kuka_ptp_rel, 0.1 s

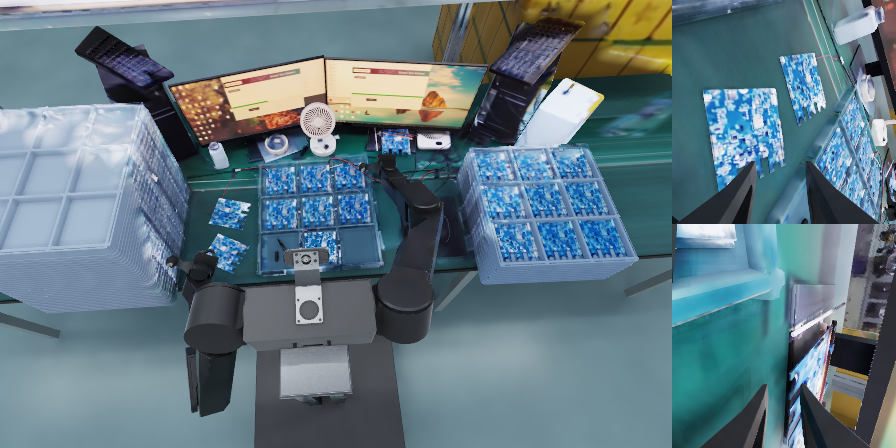R joints -61 22 96 -32 -8 -2 12, 707 -292 32, 86 -5 -50, 50 -4 86, 22. L joints -19 -16 18 134 62 54 -45, 292 344 122, 79 2 -61, 55 -44 71, 35. Camera -198 -47 1250, 46 -2 -89, -7 -100 -1

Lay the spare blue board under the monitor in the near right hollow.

R: PTP_REL {A1 0.01, A2 0.01, A3 0.01, A4 -0.11, A5 0.03, A6 -0.06, A7 0.09}
R: GRIP(22.7)
L: GRIP(34.4)
